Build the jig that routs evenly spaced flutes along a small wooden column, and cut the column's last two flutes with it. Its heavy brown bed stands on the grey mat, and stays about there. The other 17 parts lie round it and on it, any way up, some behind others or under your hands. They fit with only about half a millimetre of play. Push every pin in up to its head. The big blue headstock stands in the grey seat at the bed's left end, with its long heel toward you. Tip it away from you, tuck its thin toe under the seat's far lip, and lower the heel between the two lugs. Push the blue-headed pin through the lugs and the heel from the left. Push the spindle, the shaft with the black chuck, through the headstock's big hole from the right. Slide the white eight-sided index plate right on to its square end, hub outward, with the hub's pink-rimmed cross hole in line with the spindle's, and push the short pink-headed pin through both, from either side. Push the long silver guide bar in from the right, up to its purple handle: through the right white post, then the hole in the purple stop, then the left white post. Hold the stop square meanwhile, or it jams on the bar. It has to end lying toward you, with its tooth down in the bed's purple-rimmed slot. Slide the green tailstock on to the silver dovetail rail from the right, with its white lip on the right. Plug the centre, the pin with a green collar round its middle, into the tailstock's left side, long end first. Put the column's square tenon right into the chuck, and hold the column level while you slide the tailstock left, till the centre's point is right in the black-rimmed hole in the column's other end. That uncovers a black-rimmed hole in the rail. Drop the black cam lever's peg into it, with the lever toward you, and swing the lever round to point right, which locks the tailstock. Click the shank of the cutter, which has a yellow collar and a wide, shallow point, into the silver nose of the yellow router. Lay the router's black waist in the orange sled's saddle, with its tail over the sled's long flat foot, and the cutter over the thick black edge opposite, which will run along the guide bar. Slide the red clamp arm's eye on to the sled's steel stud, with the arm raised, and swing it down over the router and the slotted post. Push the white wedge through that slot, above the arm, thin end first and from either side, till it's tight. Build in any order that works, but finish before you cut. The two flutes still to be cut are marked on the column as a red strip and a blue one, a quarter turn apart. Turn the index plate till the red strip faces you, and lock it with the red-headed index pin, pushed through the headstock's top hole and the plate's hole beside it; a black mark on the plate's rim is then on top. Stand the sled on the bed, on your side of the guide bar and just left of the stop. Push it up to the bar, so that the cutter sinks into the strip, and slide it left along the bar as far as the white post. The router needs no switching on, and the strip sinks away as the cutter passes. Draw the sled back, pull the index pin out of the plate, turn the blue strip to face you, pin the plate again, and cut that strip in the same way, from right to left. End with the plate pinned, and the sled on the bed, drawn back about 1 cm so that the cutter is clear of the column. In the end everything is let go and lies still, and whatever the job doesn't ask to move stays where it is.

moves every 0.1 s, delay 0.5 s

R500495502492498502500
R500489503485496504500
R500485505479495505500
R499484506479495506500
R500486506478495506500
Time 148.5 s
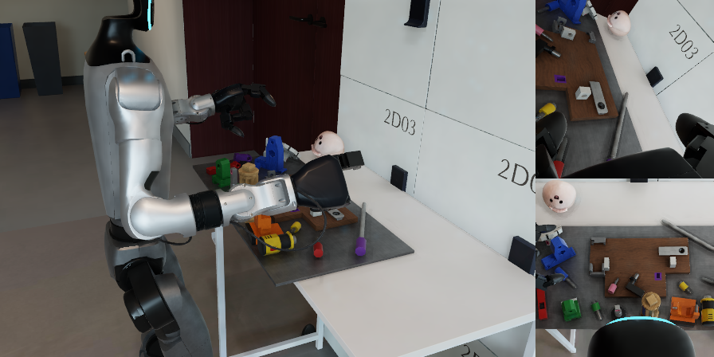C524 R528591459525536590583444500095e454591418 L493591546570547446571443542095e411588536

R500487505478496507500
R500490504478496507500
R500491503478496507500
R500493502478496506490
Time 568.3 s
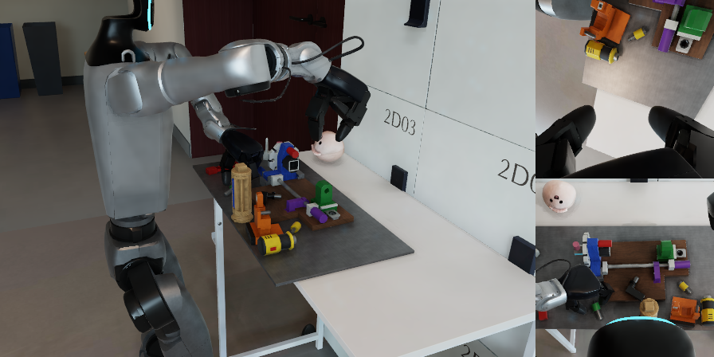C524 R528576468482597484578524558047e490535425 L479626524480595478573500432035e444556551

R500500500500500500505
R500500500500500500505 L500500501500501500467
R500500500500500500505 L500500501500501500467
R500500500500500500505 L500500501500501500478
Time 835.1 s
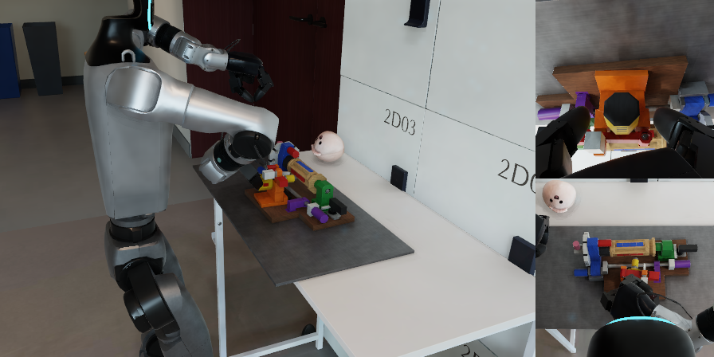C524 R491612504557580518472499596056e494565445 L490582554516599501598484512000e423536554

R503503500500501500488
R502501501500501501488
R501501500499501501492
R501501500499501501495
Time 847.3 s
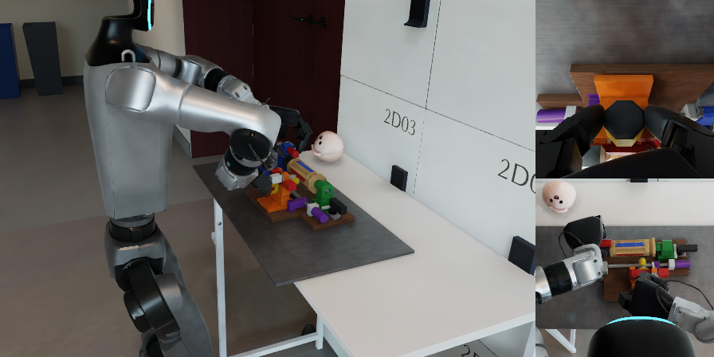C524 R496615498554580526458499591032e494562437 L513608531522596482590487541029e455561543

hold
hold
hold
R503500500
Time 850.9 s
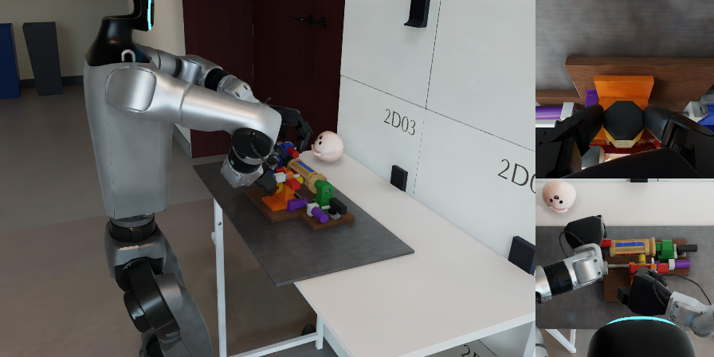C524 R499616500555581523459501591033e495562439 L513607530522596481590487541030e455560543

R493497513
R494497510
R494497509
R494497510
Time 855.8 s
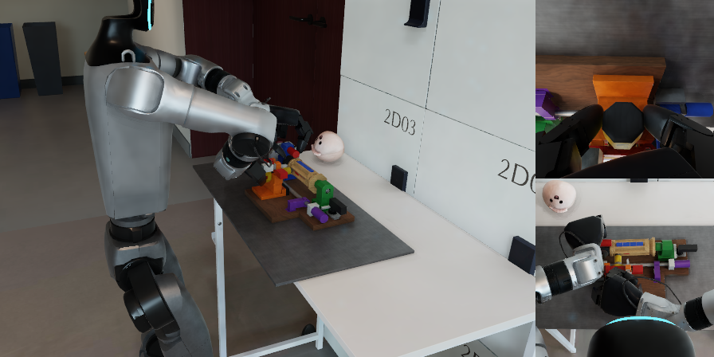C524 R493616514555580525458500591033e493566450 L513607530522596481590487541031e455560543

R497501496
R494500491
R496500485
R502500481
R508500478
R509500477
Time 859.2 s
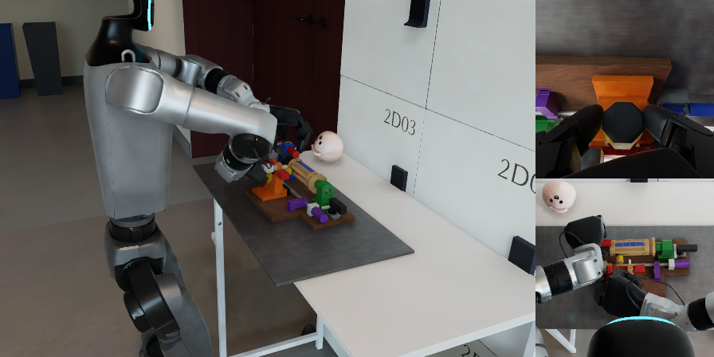C524 R493616513556579527457500590033e493566449 L513607530522596481590487541031e455560543

R498500495
R497500491
R499500484
R505500478
R509500480
R508500485
R506500493
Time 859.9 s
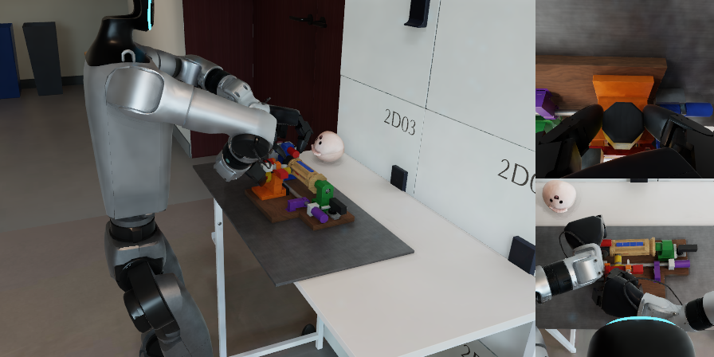C524 R493616514555579526457500590033e493566449 L513607530522596481590487541031e455560543

R506500496
R507500499
R508500500
R506500502
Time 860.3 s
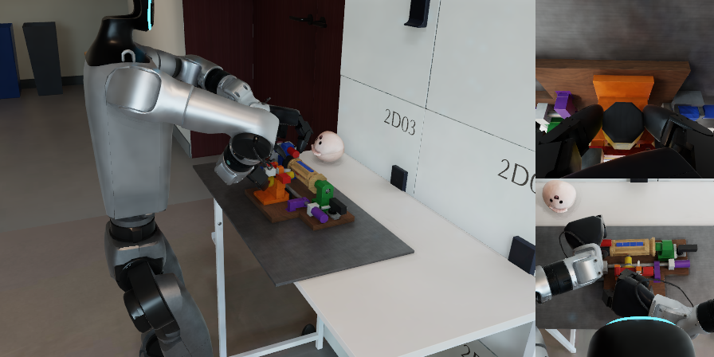C524 R495616508555579525458500591033e494565445 L513607530522596481590487541031e455560543

R504500502
R502500503
R501500504
R501500504
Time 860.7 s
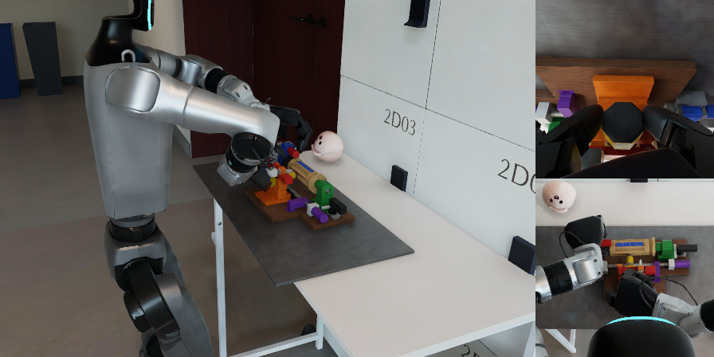C524 R496616507555579527456500590033e494565443 L513607530522596481590487541031e455560543

R500500505
R500500505
R500500506
R500500505
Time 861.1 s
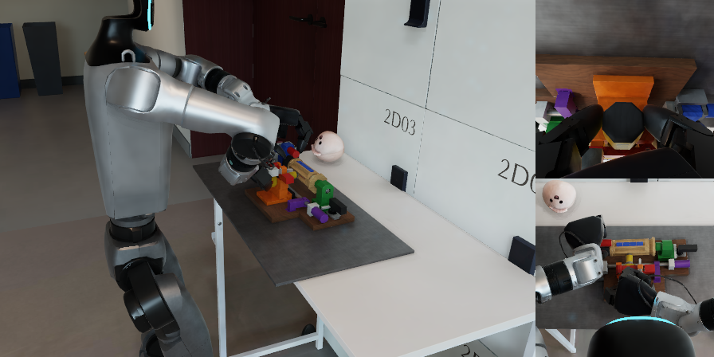C524 R496616508555579526457500590033e494565444 L513607530522596481590487541031e455560543

R500500505
R499500506
R498500507
R499500505
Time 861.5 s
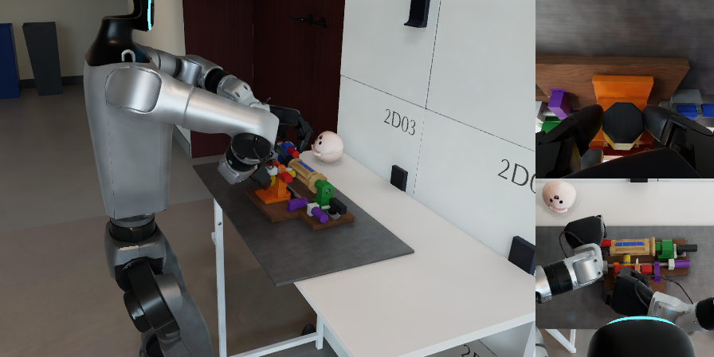C524 R495616509555579527457500590033e494565445 L513607530522596481590487541031e455560543

R499500505
R499500506
R499500505
R501500502
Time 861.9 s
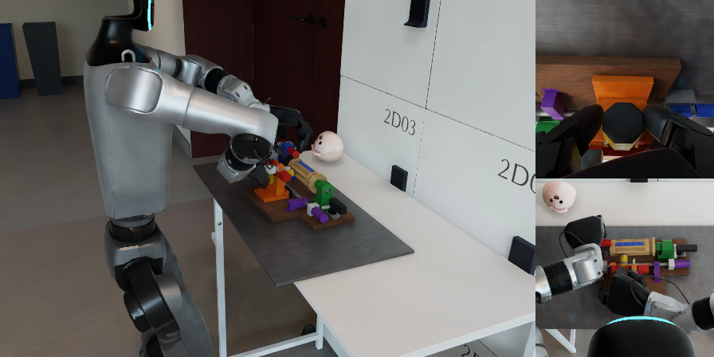C524 R495616511555579527457500590033e493566447 L513607530522596481590487541031e455560543

hold
hold
hold
R498499497 L501500499500500500468
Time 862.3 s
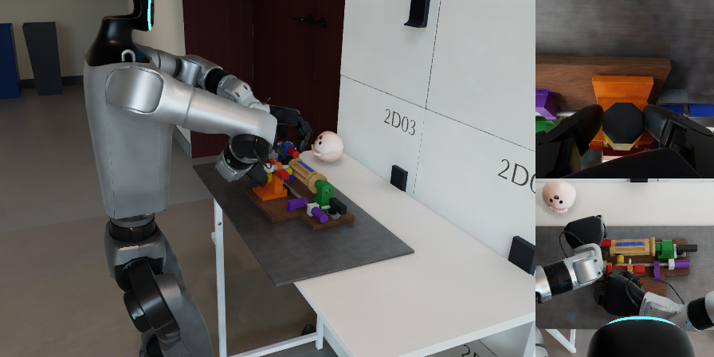C524 R494616514555579527457500590033e493566449 L513607530522596481590487541031e455560543

R495499494 L501500498500500500468
R494499491 L501500497500500500478
R494499489 L501499497500500500487
R499499484 L501499496500500500487
R504499480 L501499496500500500487
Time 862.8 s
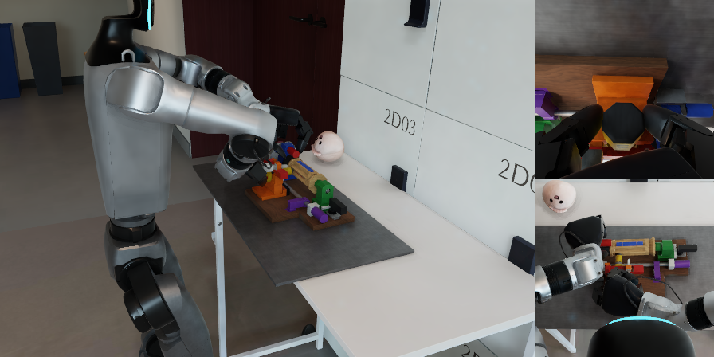C524 R493616514555579526457500590033e493566449 L513607530522596481590487541027e455560543

R507499478 L501499496
R507499479 L501500497
R503499487 L501500497
R502499488 L501499497
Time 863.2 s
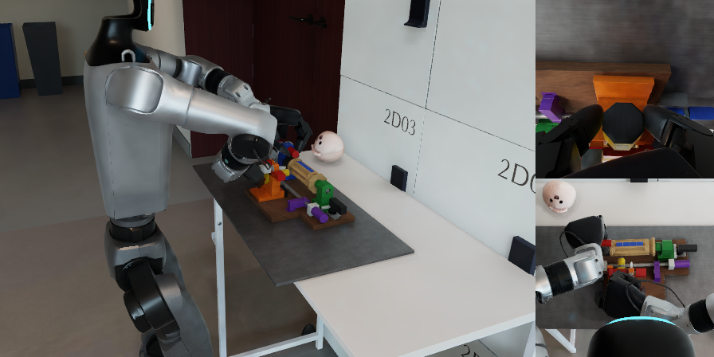C524 R492616511555580525458501591033e493566447 L513608530522596482590487542016e456561542

R501499489 L501499497
R503499487 L501499498
R501499491
R500499495 L501500499500498500490
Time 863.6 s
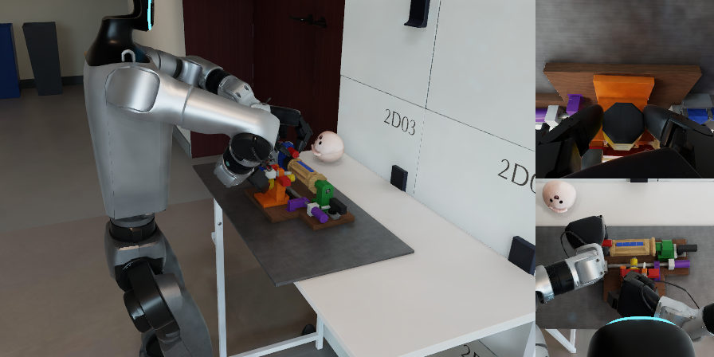C524 R495616503555580524459501591033e494564441 L513608530522596482590487542016e456561542

R499499497 L502500498501496500490
R499499498 L502499498498497499490
R499499498 L501498498496500498490
R499499499 L500499498496504498490
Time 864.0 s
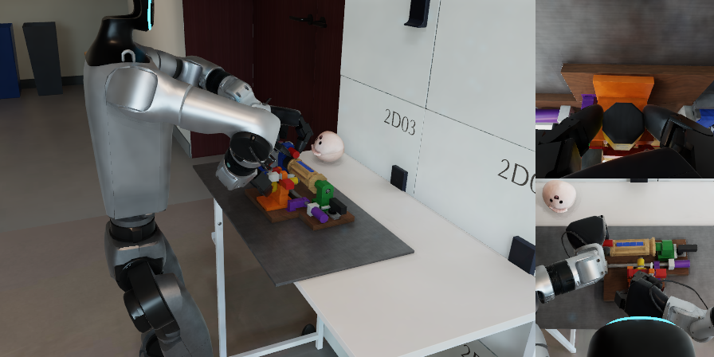C524 R496616500555580524459501591033e494563439 L514608529522596482590487542016e456561542

R499499499 L500500496498507499490
L500501495503507500490
L501502495506505502490
L502501495504501501490
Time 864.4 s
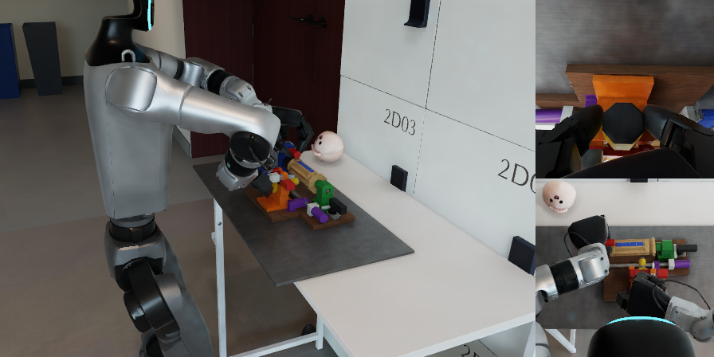C524 R497616500555580525458501591033e494563438 L514607529523595481589487544016e457561541

L503500495500498500490
L502499495
L501500498
hold
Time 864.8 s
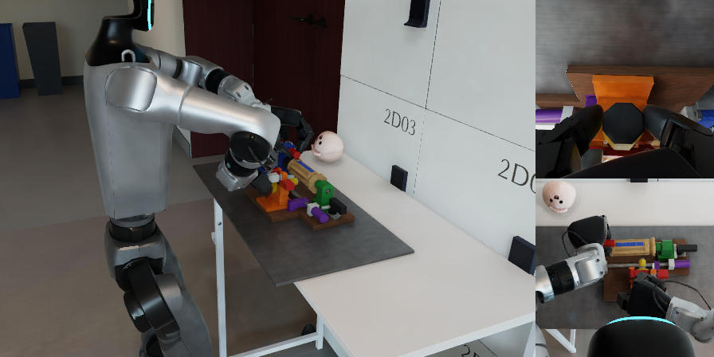C524 R496616499555580525458500591033e494563437 L514607528522595480591487540015e456561542

hold
hold
L501500498500498500490
L502500498501496500490
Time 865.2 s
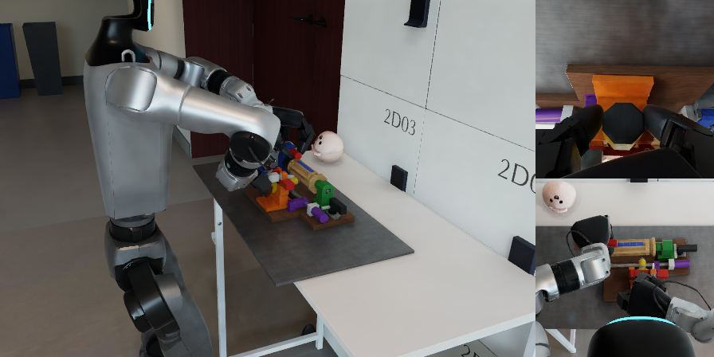C524 R496616499555580526458500591033e494563437 L515607527522596482590487541015e458561540

L502500498499497499490
L501499498497500499490
L500499497497504499490
L500500496498506500490
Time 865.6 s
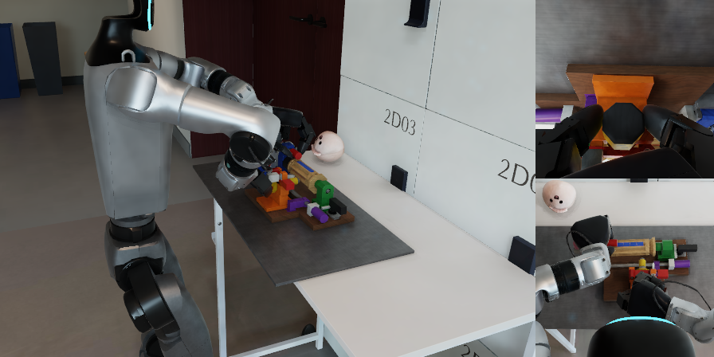C524 R496616499555579526458500591033e494563437 L515607527522596482590487542015e458562540

L501500495501504500490
L502501495503501501490
L501500500504499501490
L500500503503498501490
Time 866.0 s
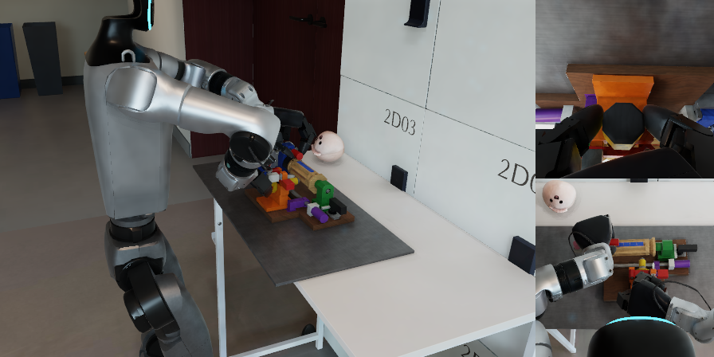C524 R496616499555579526458500591033e494563437 L515607526523595481589487544015e458562539

L499500503
L499500503
L499500503
L499500503
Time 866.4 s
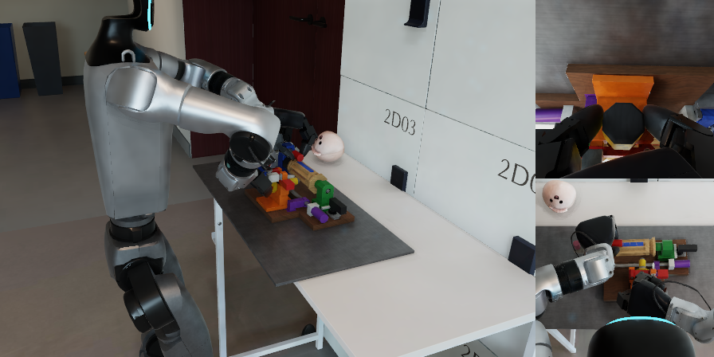C524 R496616499555579526458500591033e494563437 L516607524523595479591487540015e459562539

L500500503
L500500502
L500500502
hold
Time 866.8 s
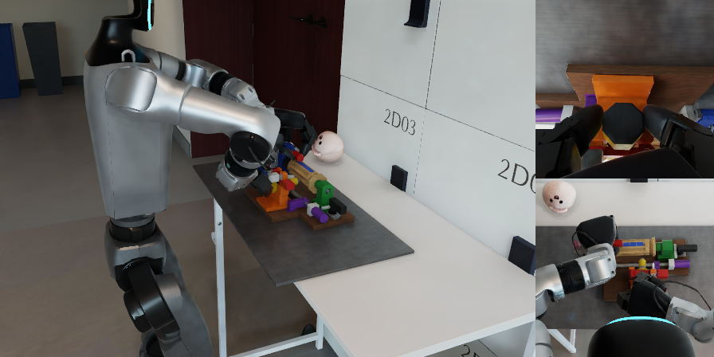C524 R496616499555579526458500591033e494563437 L516607524523595481590487541015e459562539

hold
L500499501500500500530
L500500501500500500530
L500500500500500500524
L500500499500501500516
L500500499500501500511
L500500499500501500508
L501499499500500499507
L501499499500500499506
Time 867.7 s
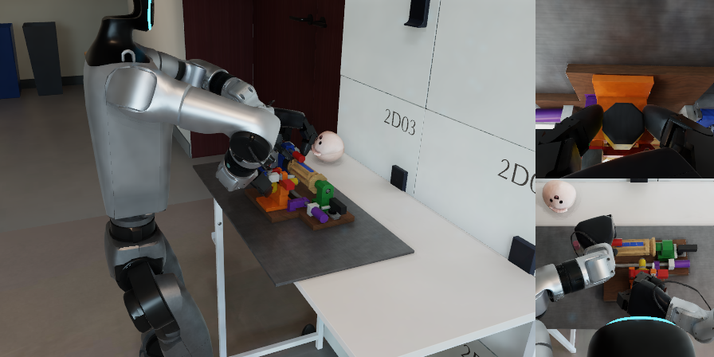C524 R496616499555579526458500591033e494563437 L516607525522596482590487542027e459562539

L501499499500500499505
L501499499500500500505
L498488502500501500505
L495476505500501500505
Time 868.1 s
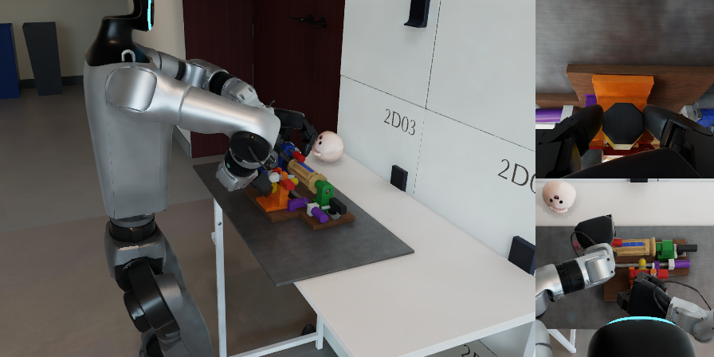C524 R496616499555579526458500591033e494563437 L515608525522596482590487541035e459562539

L493474512502505497496
L493479515503510495500
L495486520506515492488
L497491520507519491489
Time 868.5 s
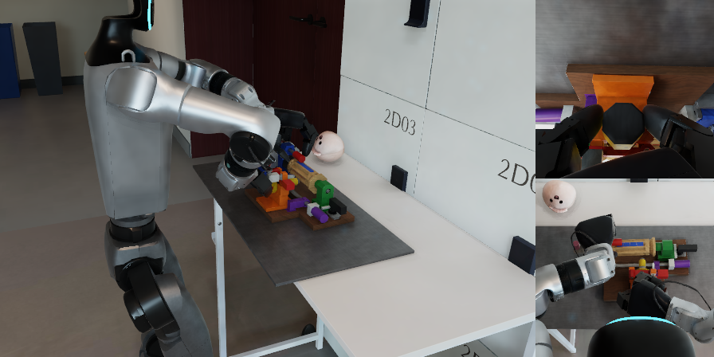C524 R496616499555579526458500591033e494563437 L516607525523596482590486541036e458561540

L498497521508520490482
L498499521508520490486
L498501522508520489484
L497504525508519490489
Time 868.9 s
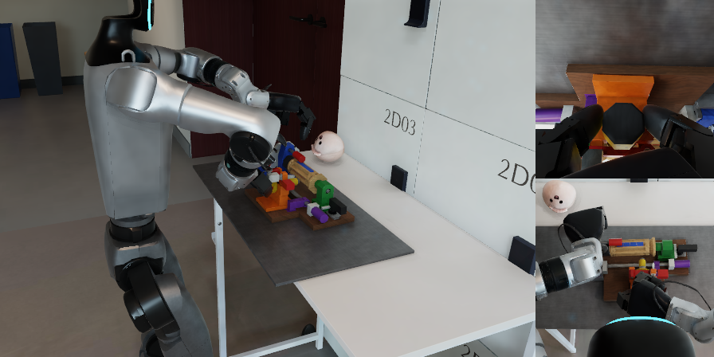C524 R496616499555579526458500591033e494563437 L514598531526595484592480535035e454556545

L497510527509519490487
L497514527509519489492
L497512520506512493500
L497513517504509495500
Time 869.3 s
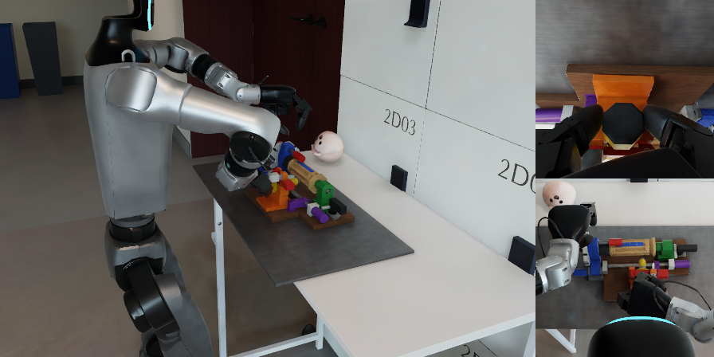C524 R496616499555579526458500591033e494563437 L514596540537592486593464509015e445552551

L498514513503507496500
L498517514503507496500
L498514515503505496500
L498509512502502498500
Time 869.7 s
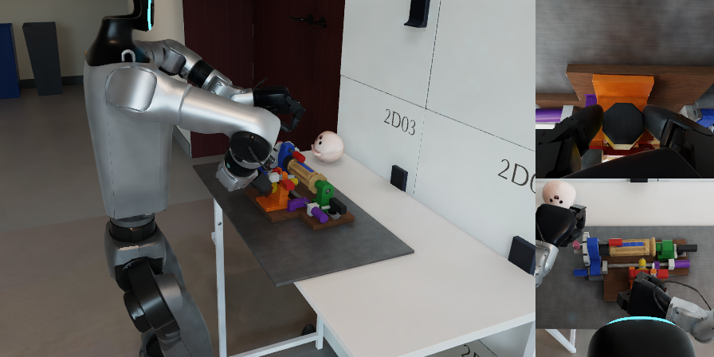C524 R496616499555579526458500591033e494563437 L513599548544589486587454485000e442555552

L498508508
L498508504
L499510503
L499510503
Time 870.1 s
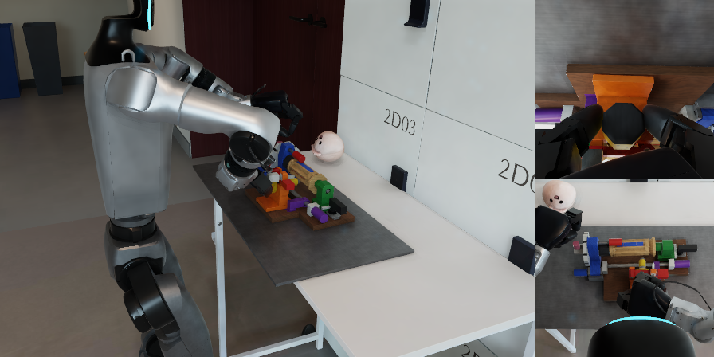C524 R496616499555579526458500591033e494563437 L513604550547587484583450474000e443558551

L499511503
L498510503
L498507505
L497505506
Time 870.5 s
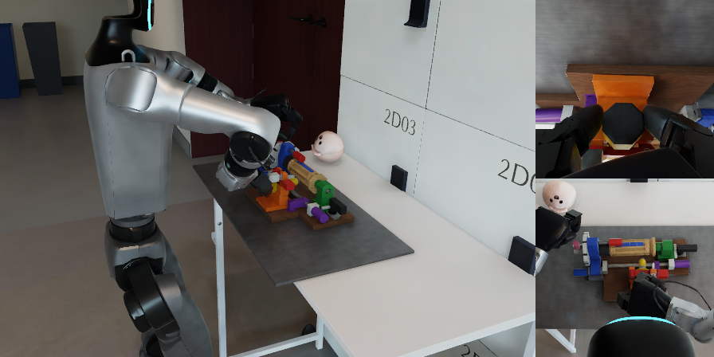C524 R496616499555579526458500591033e494563437 L513606550548586484582450472000e444561550

L497504505
L497504505
L498503504
L498503504
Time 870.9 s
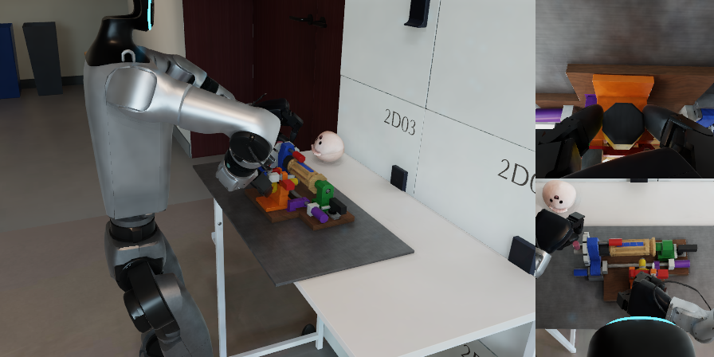C524 R496616499555579526458500591033e494563437 L514608549548586484582449472000e445562549

L498502504
L499501503
L499500502
L500500502
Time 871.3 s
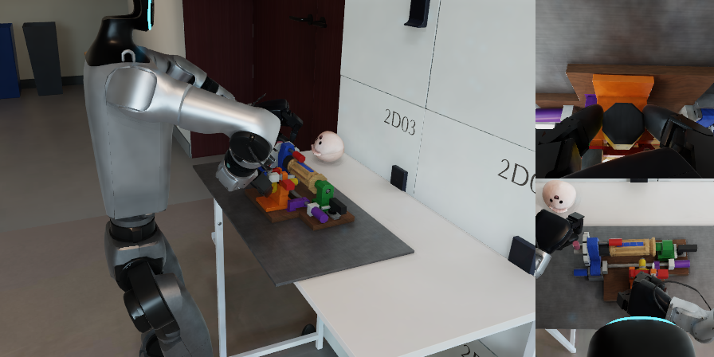C524 R496616499555579526458500591033e494563437 L514608550548586485582450472000e445562549

hold
hold
hold
hold
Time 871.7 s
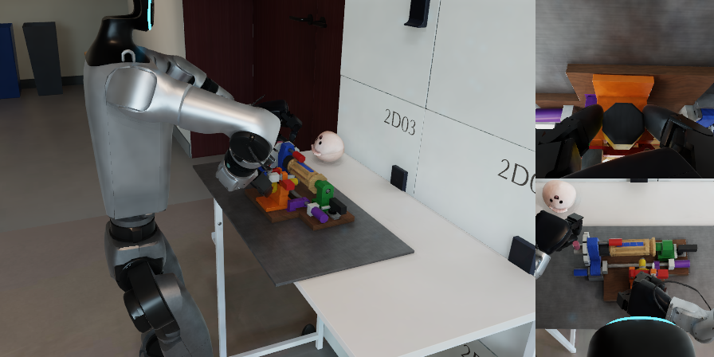C524 R496616499555579526458500591033e494563437 L513609550548587485582450473000e445563549

L496499498
L492497497
L490496495
L490495494
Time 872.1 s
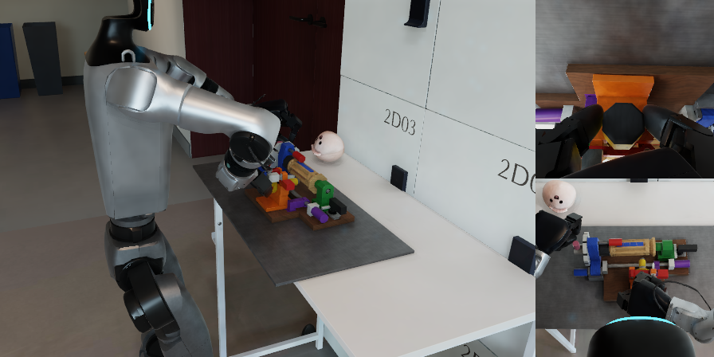C524 R496616499555579526458500591033e494563437 L513609551548587485583450474000e444562549

L490496493
L490497492
L490499491
L489500491
L489503491
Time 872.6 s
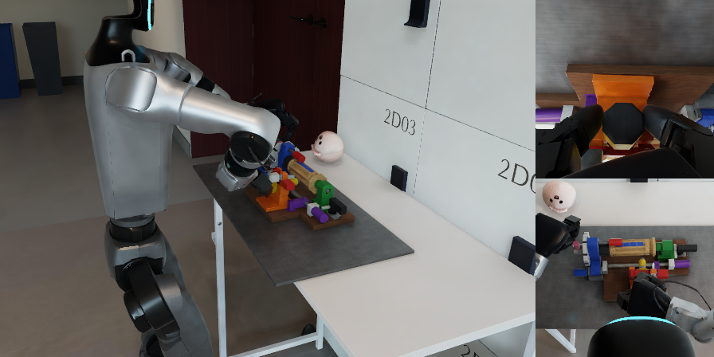C524 R496616499555579526458500591033e494563437 L510608550548587485583450475000e442561551

L490504491
L491505492
L492505492
L493505493
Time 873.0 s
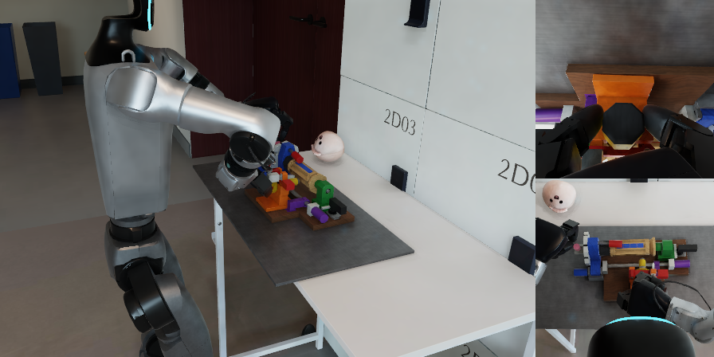C524 R496616499555579526458500591033e494563437 L506607549548587486583450475000e439559553

L494506493
L495507494
L495507494
L497505494
